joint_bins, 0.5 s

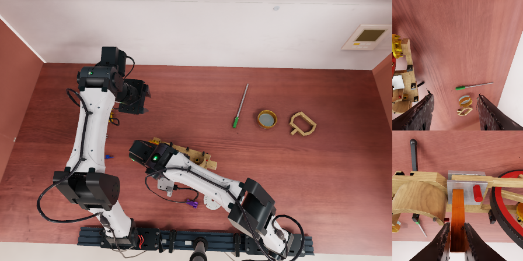R joints 61 122 106 -72 25 -105, 263 89 134, 38 -16 -91, 24 97 -7, 14. L joints 0 110 117 -81 17 -82, 418 201 254, 27 -29 -92, 94 -14 32, 43. Camera 47 17 934, 38 2 -93, 4 -100 -1

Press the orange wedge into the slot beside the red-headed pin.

128 127 126 129 128 127 0 128 128 128 128 128 128 119
